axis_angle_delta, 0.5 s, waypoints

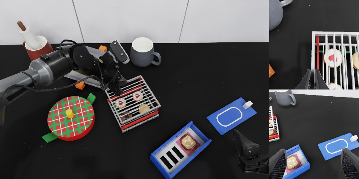R 177 -280 230, 85 13 -52, 15 -99 0, 69. L 412 4 84, 27 -51 -82, -89 -46 -1, 3. Camera 16 -37 628, 56 0 -83, 1 -100 0

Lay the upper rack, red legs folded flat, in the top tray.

right position: 0.0 0.0 0.0; gripper: 7.0
left position: 0.0 0.1 1.9; rotation: 0.06 1.00 0.01 0.5; gripper: 0.0
